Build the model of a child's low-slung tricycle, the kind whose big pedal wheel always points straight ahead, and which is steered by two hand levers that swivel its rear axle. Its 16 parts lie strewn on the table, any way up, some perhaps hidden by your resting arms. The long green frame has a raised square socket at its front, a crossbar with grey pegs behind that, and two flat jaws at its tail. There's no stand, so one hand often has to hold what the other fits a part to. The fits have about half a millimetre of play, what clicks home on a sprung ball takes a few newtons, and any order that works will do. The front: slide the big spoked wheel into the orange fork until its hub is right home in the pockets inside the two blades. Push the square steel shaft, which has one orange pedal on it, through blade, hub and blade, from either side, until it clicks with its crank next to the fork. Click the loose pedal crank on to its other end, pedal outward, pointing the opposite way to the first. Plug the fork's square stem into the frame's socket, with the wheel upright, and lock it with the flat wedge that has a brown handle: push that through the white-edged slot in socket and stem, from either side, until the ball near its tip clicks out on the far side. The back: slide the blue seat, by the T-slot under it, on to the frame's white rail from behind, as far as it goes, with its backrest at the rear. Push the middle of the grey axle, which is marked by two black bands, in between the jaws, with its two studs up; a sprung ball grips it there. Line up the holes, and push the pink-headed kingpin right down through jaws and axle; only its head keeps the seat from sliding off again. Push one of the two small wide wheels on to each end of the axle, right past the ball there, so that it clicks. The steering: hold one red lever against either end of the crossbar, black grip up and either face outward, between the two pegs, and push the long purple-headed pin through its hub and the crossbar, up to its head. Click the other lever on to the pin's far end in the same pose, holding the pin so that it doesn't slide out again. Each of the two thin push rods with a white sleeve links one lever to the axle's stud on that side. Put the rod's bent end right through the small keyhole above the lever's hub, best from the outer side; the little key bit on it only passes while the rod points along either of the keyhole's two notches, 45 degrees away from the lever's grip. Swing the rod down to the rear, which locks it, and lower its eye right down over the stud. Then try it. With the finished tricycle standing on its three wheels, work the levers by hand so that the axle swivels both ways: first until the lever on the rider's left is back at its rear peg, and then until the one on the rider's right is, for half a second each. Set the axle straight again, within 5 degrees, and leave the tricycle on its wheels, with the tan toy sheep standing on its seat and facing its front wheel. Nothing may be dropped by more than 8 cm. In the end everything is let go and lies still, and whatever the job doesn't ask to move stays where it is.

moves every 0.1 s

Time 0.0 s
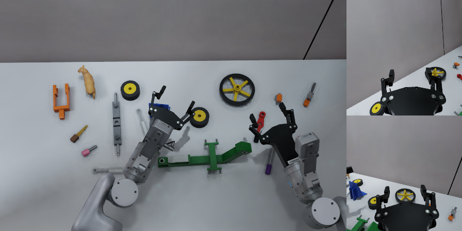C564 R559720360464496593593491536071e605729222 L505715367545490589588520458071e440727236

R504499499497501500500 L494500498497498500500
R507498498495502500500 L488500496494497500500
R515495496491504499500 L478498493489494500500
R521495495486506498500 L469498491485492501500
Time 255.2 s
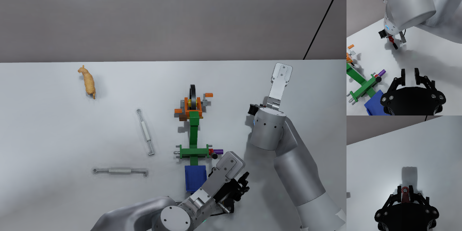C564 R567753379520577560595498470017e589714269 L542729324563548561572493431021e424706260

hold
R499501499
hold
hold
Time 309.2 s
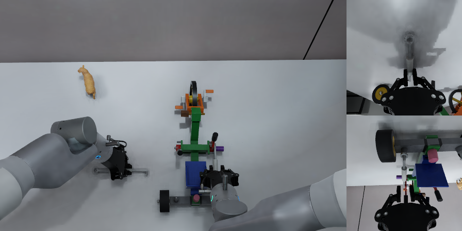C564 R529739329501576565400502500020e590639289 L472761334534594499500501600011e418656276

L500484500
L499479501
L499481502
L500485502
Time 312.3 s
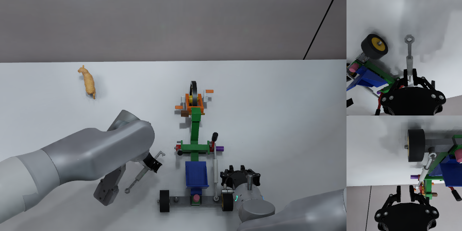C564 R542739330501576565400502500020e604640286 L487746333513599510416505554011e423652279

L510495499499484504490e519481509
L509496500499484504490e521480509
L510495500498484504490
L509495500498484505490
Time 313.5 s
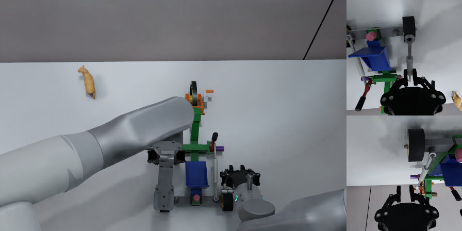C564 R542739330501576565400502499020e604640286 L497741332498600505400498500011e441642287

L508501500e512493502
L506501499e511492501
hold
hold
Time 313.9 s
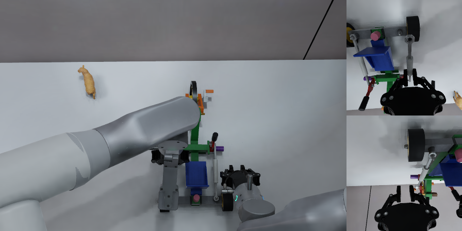C564 R542739330501576565400502499020e604640286 L499741332498600505400498500011e444640287

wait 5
L501500500
L501500499
L502500499500500501490
L502500498
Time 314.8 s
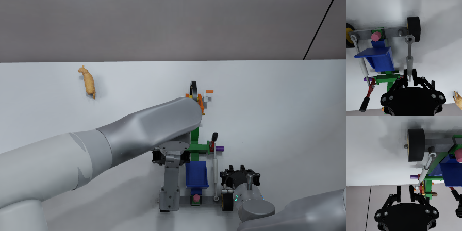C564 R542739330501576565400502499020e604640286 L500741332497600505400497500011e444640287

L503500499
L503499499
L503500500e507495500
L503500500e507495500
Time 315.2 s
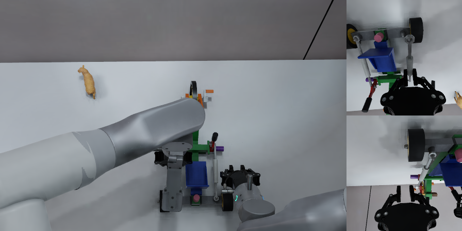C564 R542739330501576565400502499020e604640286 L501741331497600505400497500011e446640287

L502499501
L503499500
L503500500
L504500500
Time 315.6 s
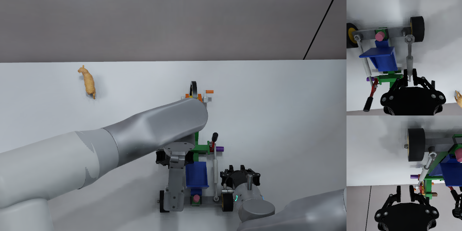C564 R542739330501576565400502499020e604640286 L502741331496600505400496500011e447639288

L505500500
L506500500
L505501499
L503501499
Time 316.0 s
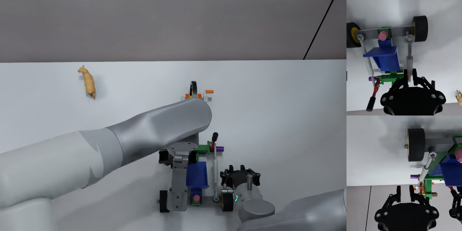C564 R542739330501576565400502499020e604640286 L503741332496600505400496500011e448639288

hold
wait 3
L502500500
L503500500
hold
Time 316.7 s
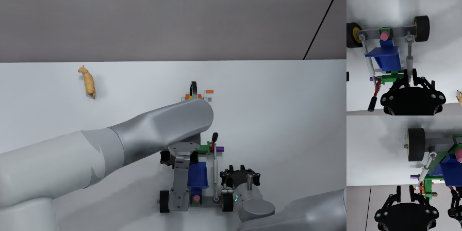C564 R542739330501576565400502499020e604640286 L504741331496600505400496500011e449639288

hold
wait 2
L500501500503501501490
L500502499506501501490
L500505497511501500490
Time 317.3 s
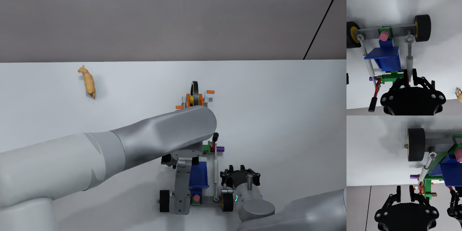C564 R542739330501576565400502499020e604640286 L505742332495599513400495500011e449639288

L498507497514501499490
L497506495514501500490
L497505496513501500490
L498504498508501500490e491507500
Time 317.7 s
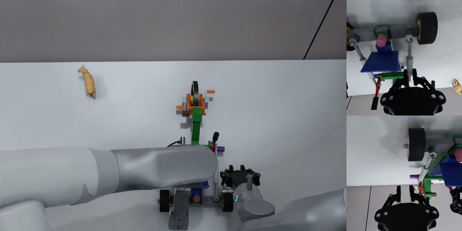C564 R542739330501576565400502499020e604640286 L504744331496595532400496500011e446637287

L498502501504501500490e492509501
L499501504503500500490
L499501504503500500490
L498500505
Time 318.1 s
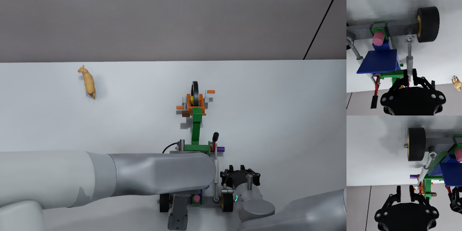C564 R542739330501576565400502499020e604640286 L504745333496593536400496500011e444639287

L498501504502501500490
L498500505503501500490e496506501
L498501504e495508501
L499501503501499500490
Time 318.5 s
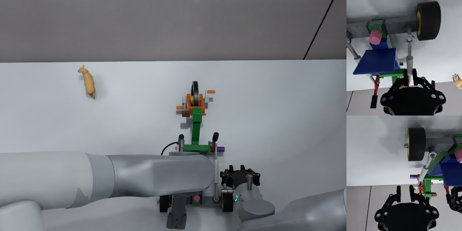C564 R542739330501576565400502499020e604640286 L504745334497592539400496502011e443641287

L499500503
L499500502
hold
hold
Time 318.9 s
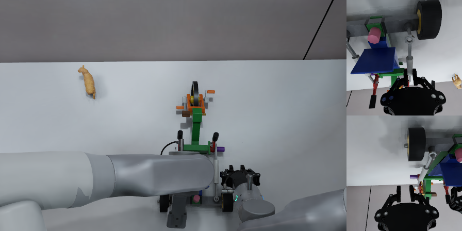C564 R542739330501576565400502499020e604640286 L504745335496592539400496501011e443641287

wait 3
L499500499501501500490
L499500498502501500490
L499501498502500500490
L499501500503500500490
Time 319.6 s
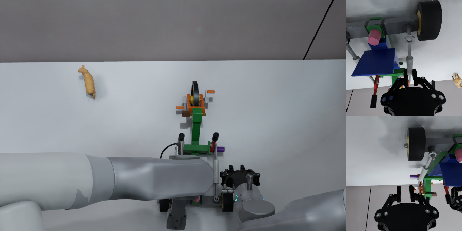C564 R542739330501576565400502499020e604640286 L504745335497591542400496501011e443641287

L499502499504500500490
L499503498505500500490
L500503498506500500490e496508501
L500503498506500500490e496509501
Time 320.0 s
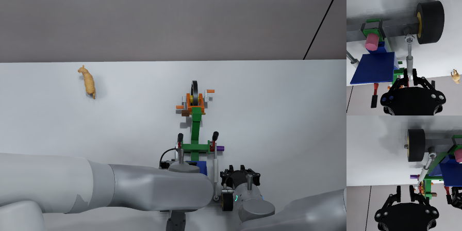C564 R542739330501576565400502499020e604640286 L504746335496587549400495501011e443643287

L500503497504500499490
L500502498503500500490
hold
hold
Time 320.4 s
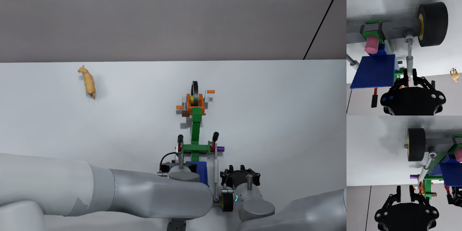C564 R542739330501576565400502499020e604640286 L504746334496585552400496500011e443644288

hold
hold
R500499500 L500500499500500500514
L500499499500500500509
L500495497500500500506
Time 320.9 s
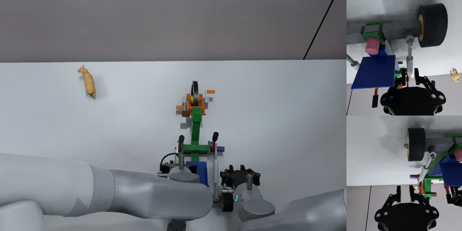C564 R542739330501576565400502499020e604640286 L504746334496585552400495500020e442643287

L500491495
R500500499 L501483491
L501476488
R499498502499497500512 L501476492502504499513
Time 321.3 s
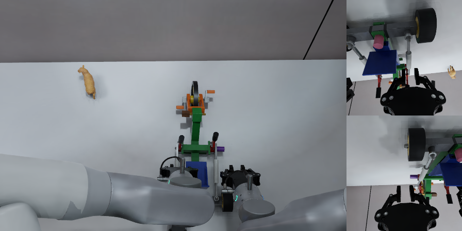C564 R541739330500576565400502498022e605640286 L504740330497585552400495502021e440640286

R497497504498494500512 L500478497503507498513
R495493510497489501508 L498484504504512498509
R493491515496485501500e522498489 L497488511505516498500
R495488519496484500500e522500489 L493491512505517498500
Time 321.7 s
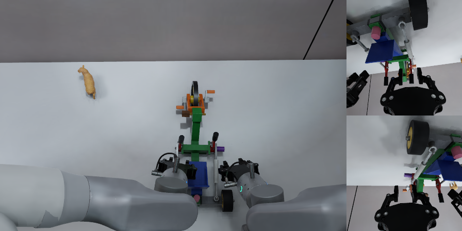C564 R539737333488580559402501479031e610638282 L505734332511581557403497522032e433636281

R493489518495484501500 L493491512506517498500
R493488518495484501500 L493491512506516498500e468508483
R494488519496484500500 L494491512505516498500e467514482
R494488519496484500500e506502497 L494492511504516497500
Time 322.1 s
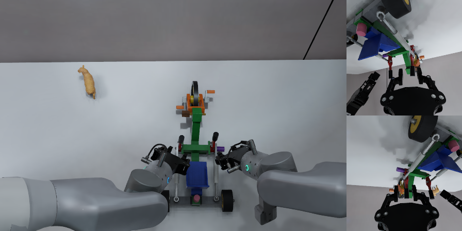C564 R535733339474584547411498455031e614636280 L504730336529576558412497548032e422638274

R496490517496486500500e505505499 L494492512504514497500
R496493512497491501500 L493494510503508498500
R497495509498492501500 L495495508503507499500e484515490
R496496508498492500500 L497496506503508499500e483517491
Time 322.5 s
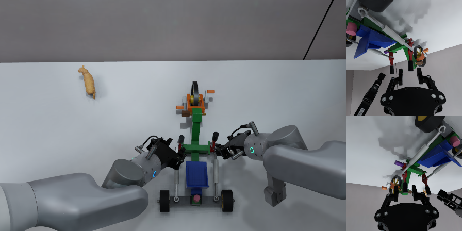C564 R534730343467586539419495442031e615637279 L503728339540572556421496561032e416641270

R496496508498493500500 L496497506502506498500
R494496507498493500500 L496497505501506499500
R496497505499495500500 L497497505501504499500
R495497505499495500500 L496497506502504499500e492510494
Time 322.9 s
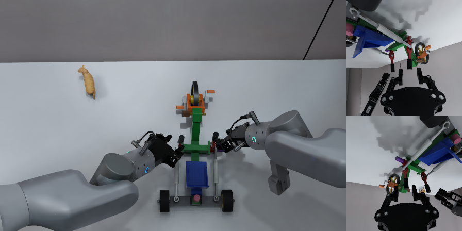C564 R533728346464587534424493435031e614637280 L503727341546570554427495568032e413643268

R495498504498493500500 L497496505502506499500e491512494
R496498504499495500500 L497498504501503499500
R497500502 L498499503
R497501499
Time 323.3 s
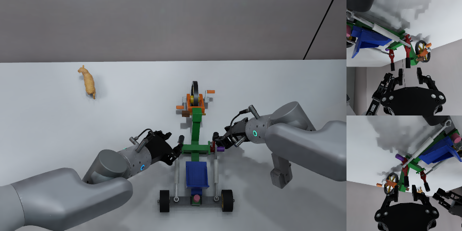C564 R533728347462587531427493432031e613637281 L502727342549569553430495571032e411646266

R497501498
R497501498
R497501498
R497501499
hold
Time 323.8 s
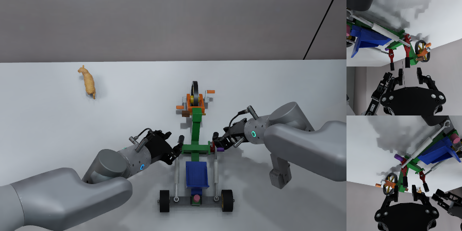C564 R532728347462587531428493431031e612637281 L502726342549569553430495571032e411646267

hold
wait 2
R498505501 L504504502501500501500
R496510502501500499500 L508508505502500503500
R496513503 L510511505502501503500
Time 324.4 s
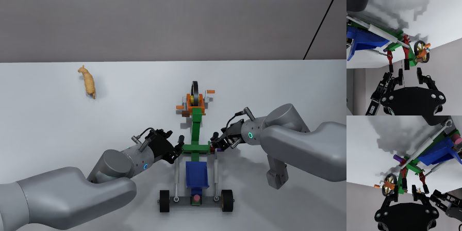C564 R530730347462587531428493431031e611638282 L503728344547569555429492570032e412646269

R497512503 L510510504
R498510503 L507509504500501502500
R499506502 L505505502
R499505502 L504504502e502506504
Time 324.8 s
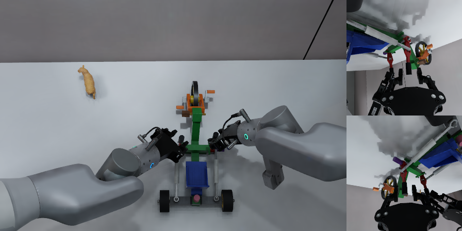C564 R529733348463587531428494431031e609640284 L506731345546570555430490571032e415647272

R499506503 L504505502e502508504
R498508503 L504506503
R498507502 L504506503
R499505501500500500495 L504504502500500500495
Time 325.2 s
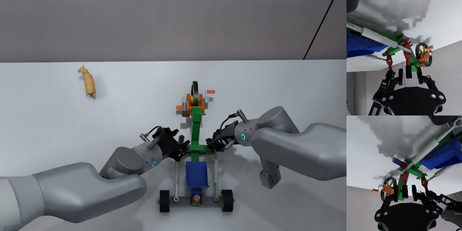C564 R528736349463587531428494431030e608641285 L506733346546570555430490571032e416649273

R500504501500500500495 L503503501500500500495
R500502501500500500495 L502502501500500500495
R500501501500500499495 L502501500500500500495
R500501501500500499495 L502500500500500500495
